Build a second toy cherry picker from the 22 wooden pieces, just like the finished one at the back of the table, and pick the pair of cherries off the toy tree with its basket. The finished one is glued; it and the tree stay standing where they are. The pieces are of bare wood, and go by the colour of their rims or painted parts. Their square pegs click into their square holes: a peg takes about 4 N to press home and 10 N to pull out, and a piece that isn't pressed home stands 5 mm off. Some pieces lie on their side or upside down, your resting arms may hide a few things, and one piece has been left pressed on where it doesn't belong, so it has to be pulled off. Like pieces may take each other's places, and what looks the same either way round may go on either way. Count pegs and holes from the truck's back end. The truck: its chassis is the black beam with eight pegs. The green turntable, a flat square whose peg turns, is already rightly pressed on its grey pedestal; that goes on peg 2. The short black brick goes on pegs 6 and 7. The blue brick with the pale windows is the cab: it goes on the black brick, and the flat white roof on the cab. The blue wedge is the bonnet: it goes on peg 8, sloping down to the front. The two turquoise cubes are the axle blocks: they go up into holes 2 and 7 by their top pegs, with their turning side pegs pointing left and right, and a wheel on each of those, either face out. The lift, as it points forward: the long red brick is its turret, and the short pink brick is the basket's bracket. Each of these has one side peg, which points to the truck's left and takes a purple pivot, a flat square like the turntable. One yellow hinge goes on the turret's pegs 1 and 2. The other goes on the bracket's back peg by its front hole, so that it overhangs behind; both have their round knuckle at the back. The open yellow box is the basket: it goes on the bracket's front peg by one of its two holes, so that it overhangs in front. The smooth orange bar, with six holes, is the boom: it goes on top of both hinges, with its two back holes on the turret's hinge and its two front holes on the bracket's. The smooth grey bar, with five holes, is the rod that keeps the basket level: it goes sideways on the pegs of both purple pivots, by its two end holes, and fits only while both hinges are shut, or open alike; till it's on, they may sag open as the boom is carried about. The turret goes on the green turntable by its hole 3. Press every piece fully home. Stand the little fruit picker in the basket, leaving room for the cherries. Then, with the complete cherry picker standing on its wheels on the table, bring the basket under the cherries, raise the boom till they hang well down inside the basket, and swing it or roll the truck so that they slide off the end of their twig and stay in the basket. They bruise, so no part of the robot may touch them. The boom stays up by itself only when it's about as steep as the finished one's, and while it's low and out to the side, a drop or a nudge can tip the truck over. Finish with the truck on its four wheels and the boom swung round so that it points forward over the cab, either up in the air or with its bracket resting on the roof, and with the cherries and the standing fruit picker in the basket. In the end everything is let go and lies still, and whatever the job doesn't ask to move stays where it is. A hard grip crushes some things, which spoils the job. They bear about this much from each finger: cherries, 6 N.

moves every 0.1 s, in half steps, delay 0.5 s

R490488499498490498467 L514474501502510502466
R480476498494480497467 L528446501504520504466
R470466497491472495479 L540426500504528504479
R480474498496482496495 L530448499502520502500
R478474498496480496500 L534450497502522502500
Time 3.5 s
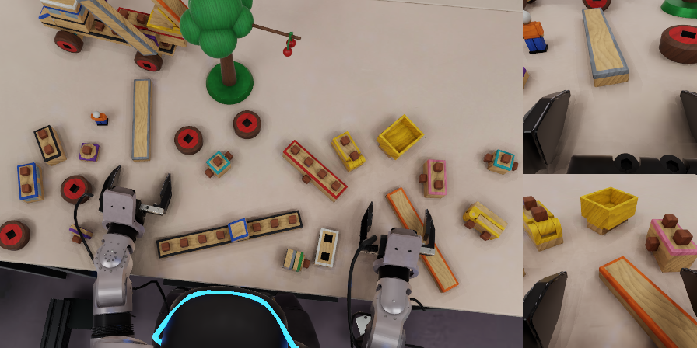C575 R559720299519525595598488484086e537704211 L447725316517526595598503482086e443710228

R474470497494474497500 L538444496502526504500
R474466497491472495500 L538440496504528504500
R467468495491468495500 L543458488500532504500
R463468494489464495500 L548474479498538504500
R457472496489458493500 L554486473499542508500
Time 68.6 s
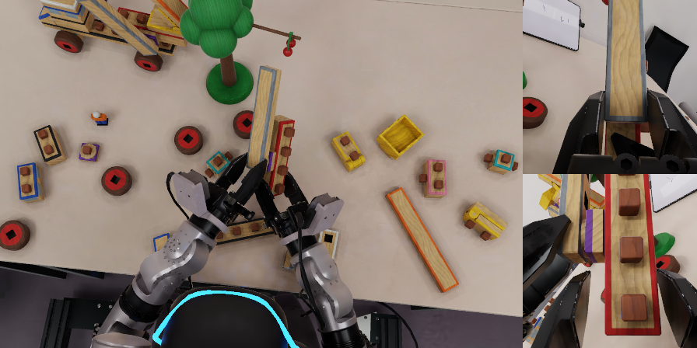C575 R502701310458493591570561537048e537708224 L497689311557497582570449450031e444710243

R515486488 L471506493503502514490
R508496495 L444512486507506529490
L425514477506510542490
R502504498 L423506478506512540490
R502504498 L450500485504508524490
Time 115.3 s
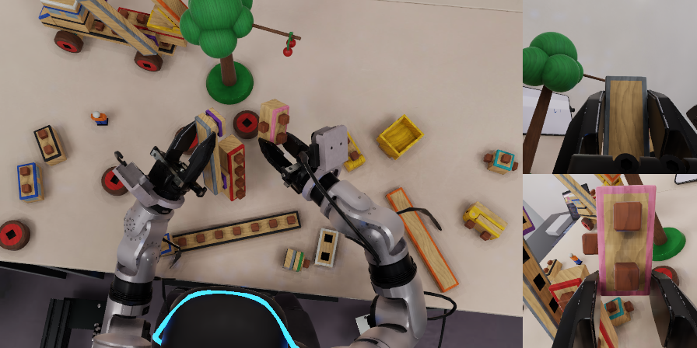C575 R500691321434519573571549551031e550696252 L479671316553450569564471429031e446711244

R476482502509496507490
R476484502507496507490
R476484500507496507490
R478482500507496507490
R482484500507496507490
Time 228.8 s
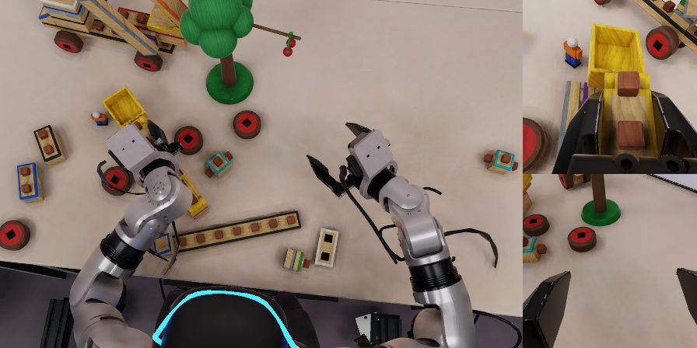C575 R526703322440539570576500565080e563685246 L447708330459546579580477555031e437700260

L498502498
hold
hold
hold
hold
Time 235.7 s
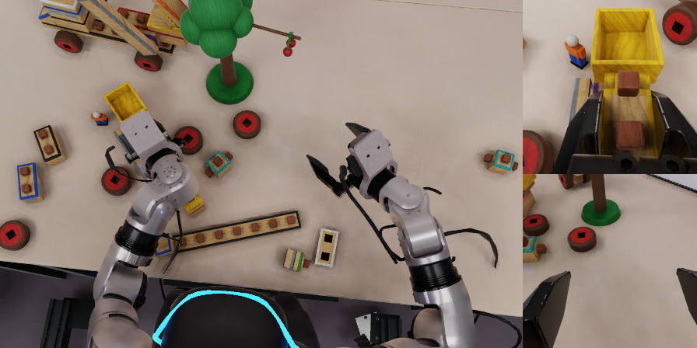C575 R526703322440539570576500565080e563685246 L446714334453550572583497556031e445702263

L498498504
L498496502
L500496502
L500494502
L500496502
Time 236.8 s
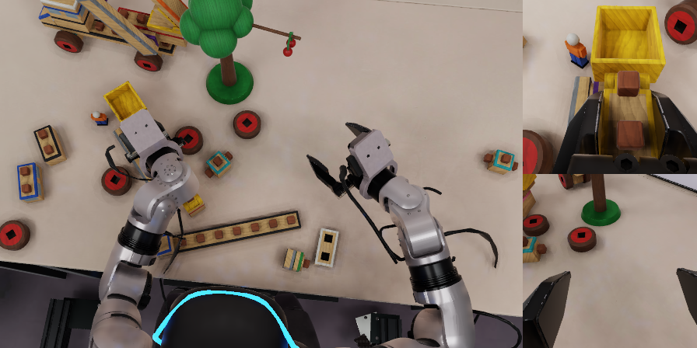C575 R526703322440539570576500565080e563685246 L445715334451550571582499557031e446703263

L502516496
L501518494
L501520494494502501490
L503520494494502501490
L501520494494502501490
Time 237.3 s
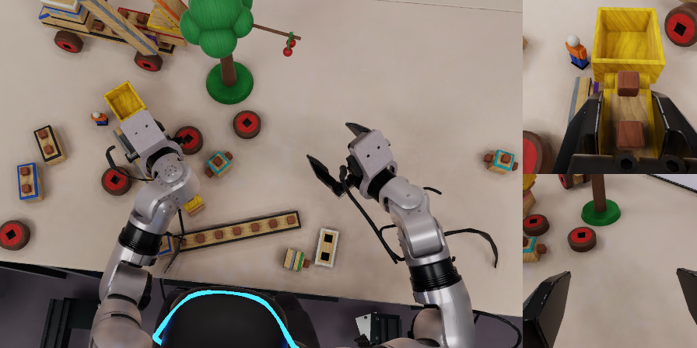C575 R526703322440539570576500565080e563685246 L445715334451549572582498558031e446703263

L501520494494502499490
L501518494494502499490
L501518494494502499490
L501520494494502499490
L501520494494502499490
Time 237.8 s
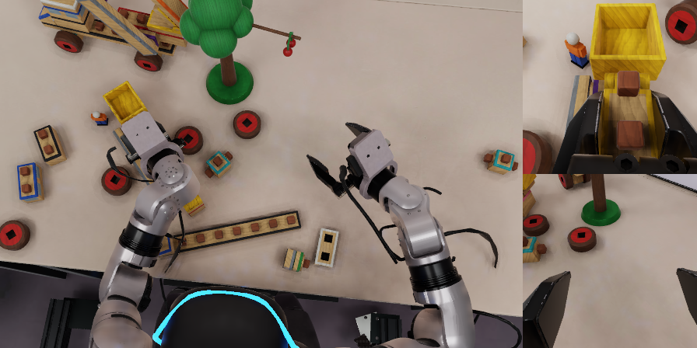C575 R526703322440539570576500565080e563685246 L445715334450549572582499557031e446703263

L501518494494502499490
L501518494494502499490
L502510498496502498490
L502500502498502498490
hold
hold
L502500500500500498518
L502500500500500498518
L502500500500500498516
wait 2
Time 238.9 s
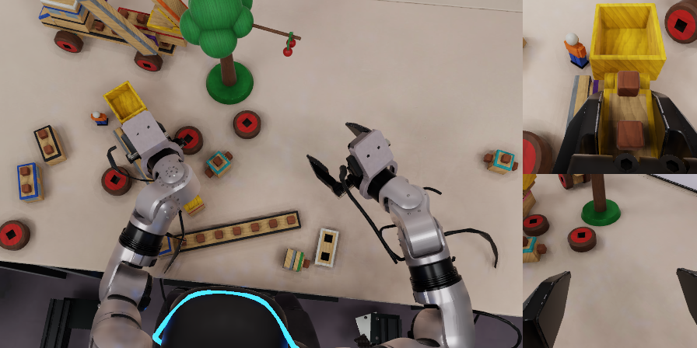C575 R526703322440539570576500565080e563685246 L445715334451549572582500557031e446703263

hold
hold
L502488498
L504478496
L507456491
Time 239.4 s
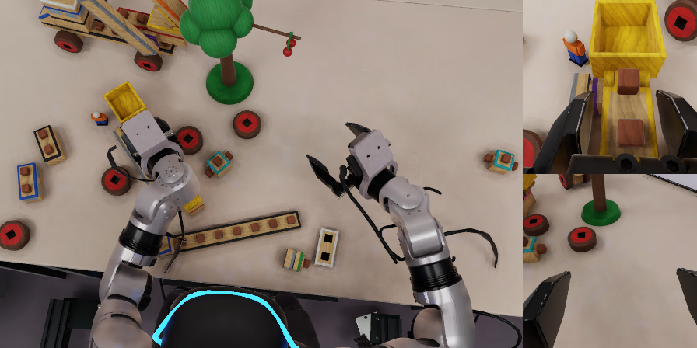C575 R526703322440539570576500565080e563685246 L446716334451550572582499557048e446703263

L507438489
L474426481502504498500
L441424472502506496500e474490501
L420444468501506494500e463496488
L422470468501508492500
L418484468499506494500
L448488481501506494500
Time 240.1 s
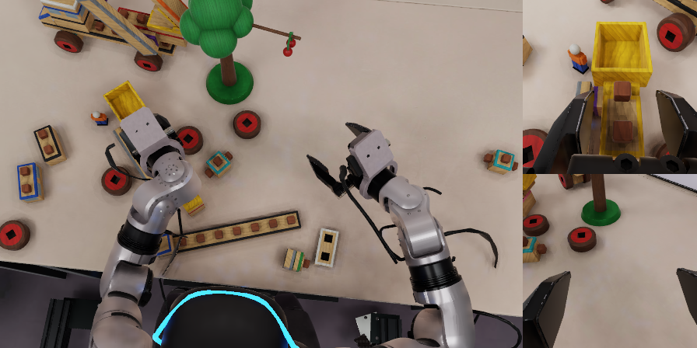C575 R526703322440539570576500565080e563685246 L446706332452550572583498556048e445702264

L450490481501508492500
L441492476501508492500
L424490467501508494500
L450490479501506494500
L453496471502512498500
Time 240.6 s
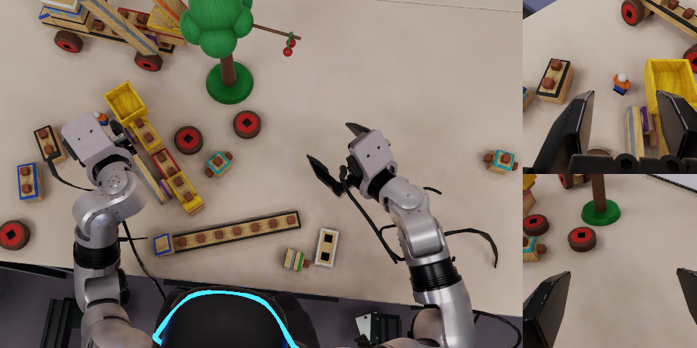C575 R526703322440539570576500565080e563685246 L429698326457551575584494553048e436700260

L450506459500520500500
L434506444501522506500
L456496464502516504500
L456496462505516508500
L453504454503522508500
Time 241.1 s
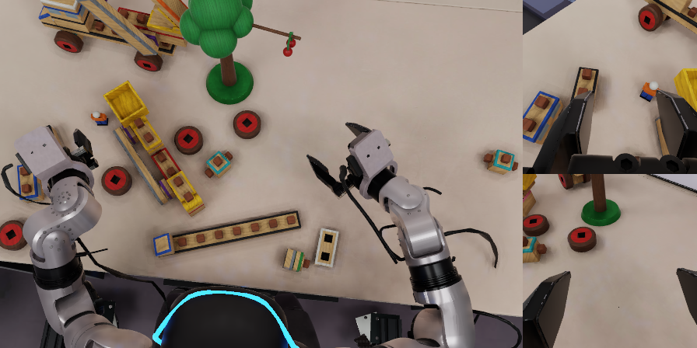C575 R526703322440539570576500565080e563685246 L418697321464552578587489547048e427698252

L438508440501524514500
L443516451505522512500
L450530461507518511500
L454540466507514509500
L468528477503508508500
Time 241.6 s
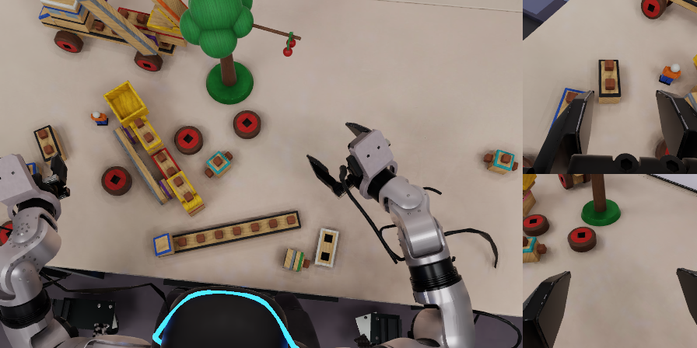C575 R526703322440539570576500565080e563685246 L408701310477553581594492532048e421695237

L479528496501502506500
L487532507
L487540507
L484536504
L486528501
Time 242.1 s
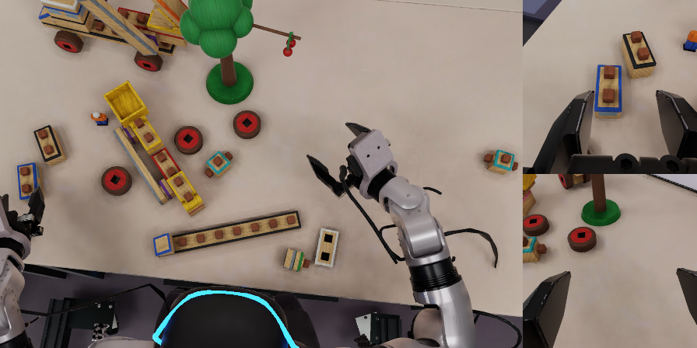C575 R526703322440539570576500565080e563685246 L400708301486549586598496518048e420692223

L488524501
L488520499
L488520499
L488518499
L488518499
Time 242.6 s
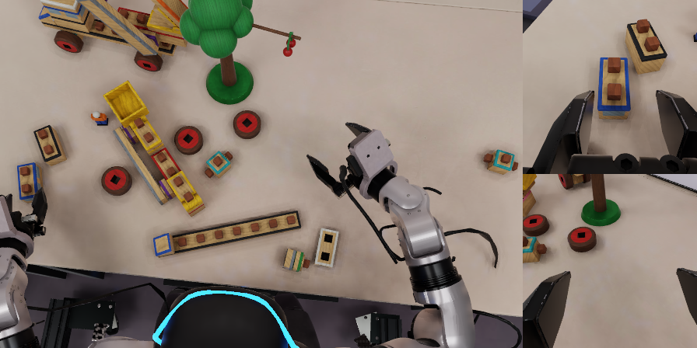C575 R526703322440539570576500565080e563685246 L399714304486549586598496518048e421694223

L487512495
L489508493
L491504493
L491504493
L489502493
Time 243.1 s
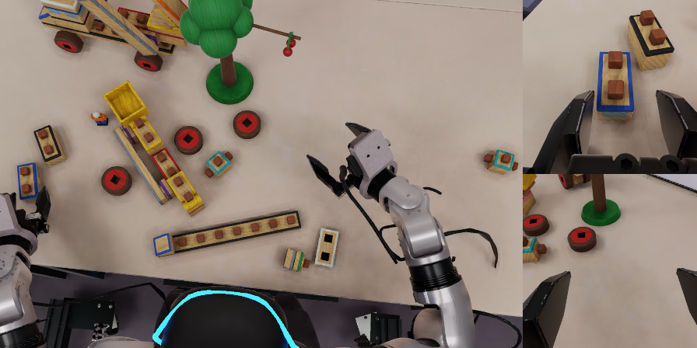C575 R526703322440539570576500565080e563685246 L399717305486549586598496518048e422695225

L489502493
L489500493
L494498497
L496498498
hold
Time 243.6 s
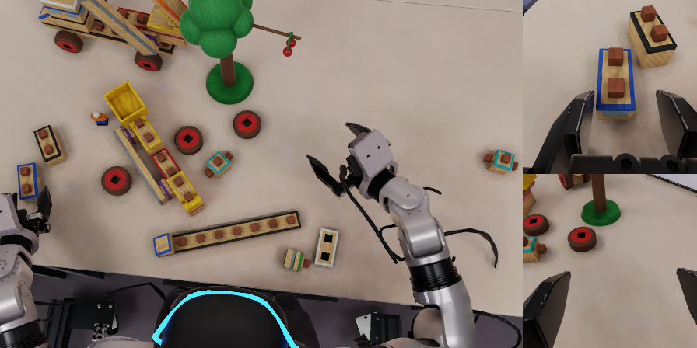C575 R526703322440539570576500565080e563685246 L399718305486549586598496518048e422695225

hold
L497504508500502502500
L496508519
L496512524502502502500
L500516522
